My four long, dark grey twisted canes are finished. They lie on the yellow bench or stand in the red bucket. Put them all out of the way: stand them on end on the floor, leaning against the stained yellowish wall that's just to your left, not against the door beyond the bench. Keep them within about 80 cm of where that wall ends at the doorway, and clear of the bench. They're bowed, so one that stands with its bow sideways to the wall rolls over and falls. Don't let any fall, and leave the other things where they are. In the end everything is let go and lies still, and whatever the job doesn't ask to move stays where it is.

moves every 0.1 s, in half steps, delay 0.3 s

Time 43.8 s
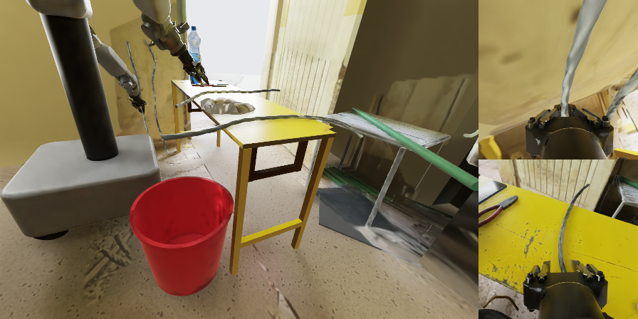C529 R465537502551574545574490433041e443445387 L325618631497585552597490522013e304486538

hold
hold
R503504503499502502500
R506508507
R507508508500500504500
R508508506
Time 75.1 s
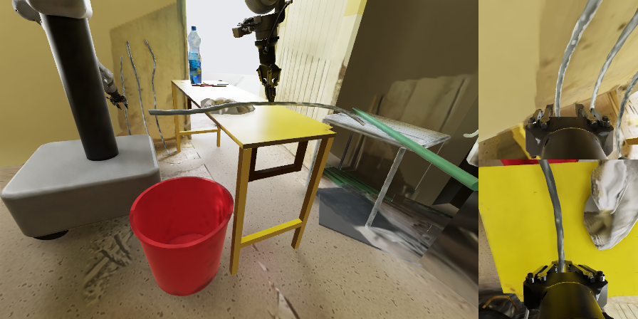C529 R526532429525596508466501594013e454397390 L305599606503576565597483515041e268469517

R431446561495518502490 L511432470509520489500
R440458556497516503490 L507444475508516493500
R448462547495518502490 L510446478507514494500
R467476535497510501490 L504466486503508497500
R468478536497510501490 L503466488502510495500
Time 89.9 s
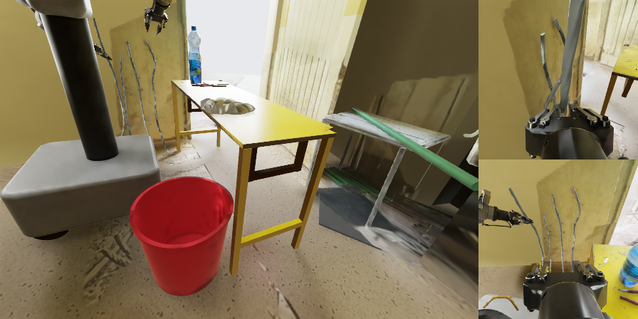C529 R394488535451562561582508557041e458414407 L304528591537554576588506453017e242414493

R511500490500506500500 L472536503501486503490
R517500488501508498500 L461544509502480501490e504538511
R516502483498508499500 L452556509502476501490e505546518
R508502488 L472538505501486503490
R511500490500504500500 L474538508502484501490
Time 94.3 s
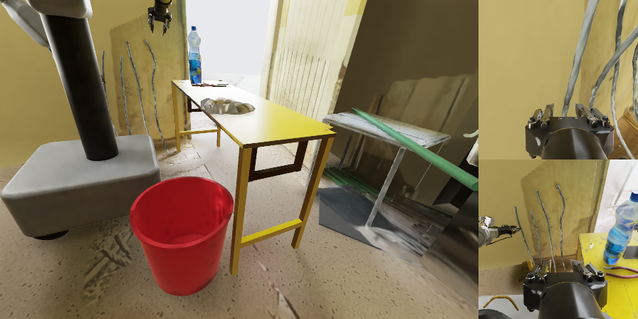C529 R404489526460563567589508545041e456411393 L278561603497549587599511497041e250446501

L501482470
L504468443
L504458427
L508448418
L510438419
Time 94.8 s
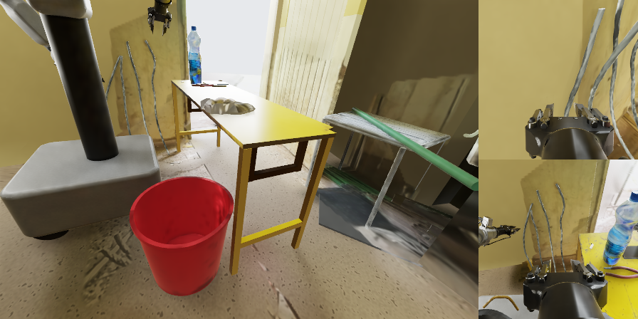C529 R404489526460563567589508545041e456411393 L278557597497549587599512498041e249441497

L514426430e479420478
L513418442e479414493
L514450469
L506484487
hold
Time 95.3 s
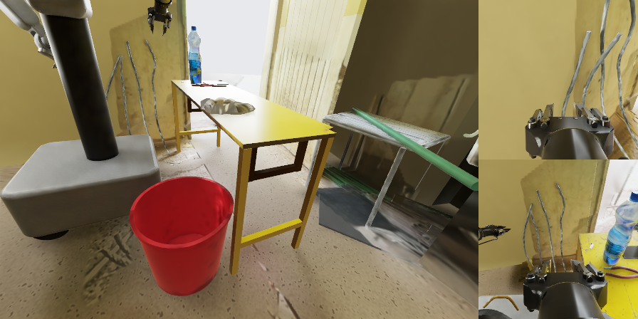C529 R404489526460563567589508545041e456411393 L280541579496549587599512498041e245428489

hold
hold
hold
hold
hold
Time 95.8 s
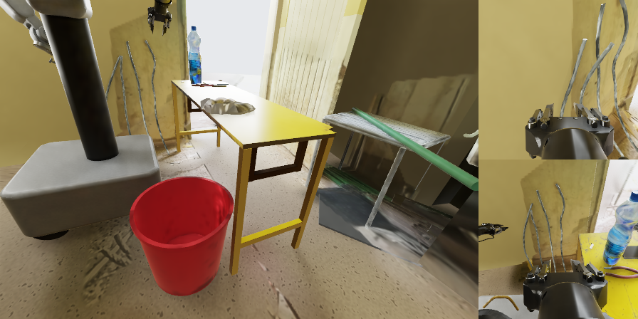C529 R404489526460563567589508545041e456411393 L281539578497549587599511497041e244423488

hold
hold
hold
hold
hold
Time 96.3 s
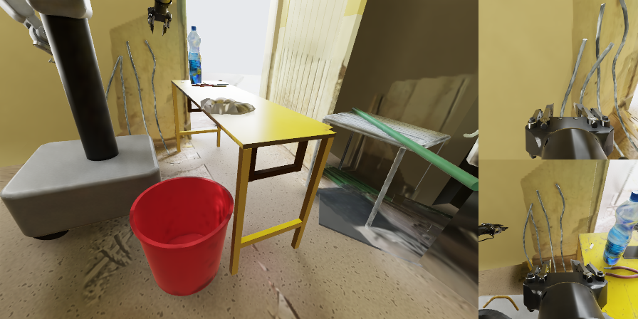C529 R404489526460563567589508545041e456411393 L281539578497549587599511497041e244423488

hold
hold
hold
hold
hold
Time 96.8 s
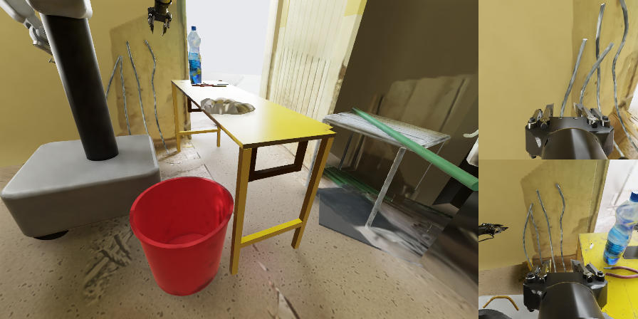C529 R404489526460563567589508545041e456411393 L281539577497549587599511497041e244423488

hold
hold
hold
hold
hold
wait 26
done
